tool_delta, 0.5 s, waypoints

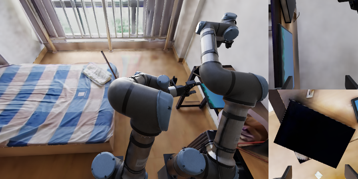R 589 632 848, 0 100 0, -35 0 -94, 88. L 444 673 573, 98 -5 17, -4 -100 -4, 88. Camera 769, 1 77 63, 100 -1 0

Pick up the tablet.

R500500500 L484465518506503497500
